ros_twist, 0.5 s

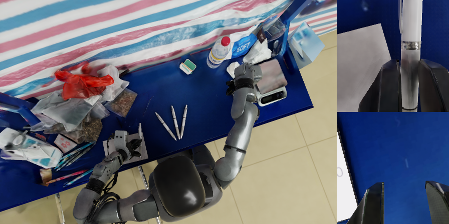R 244 -308 101, -11 29 -95, 27 93 25, 24. L 206 107 54, 27 -64 -72, -41 -75 52, 11. Camera 152 -1 1182, 11 -4 -99, -37 -93 0

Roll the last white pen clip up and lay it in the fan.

right_twist: {linear: {x: 0.000, y: 0.000, z: 0.000}, angular: {x: 0.00, y: 0.00, z: 0.00}}
right_gripper: {position: 0.025}
left_twist: {linear: {x: 0.002, y: -0.047, z: 0.006}, angular: {x: 0.04, y: -0.08, z: 0.65}}
left_gripper: {position: 0.007}
